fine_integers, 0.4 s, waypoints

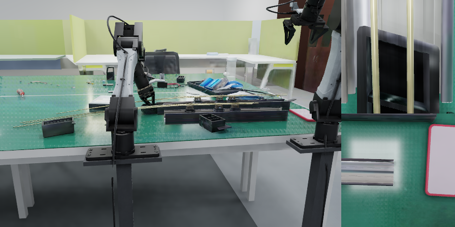R 270 -351 319, 48 -1 -88, 0 -100 1, 98. L 468 191 40, -1 -38 -92, -100 1 0, 60. Camera -760 284 344, 95 -14 -27, -14 -99 0
26990,-35074,31932,30336,0,7694,9815,46847,19146,4035,19899,-20149,3938,6021

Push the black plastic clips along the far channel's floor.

26996,-35063,31955,30337,0,7710,9820,46920,25431,3592,19983,-20386,3726,6018
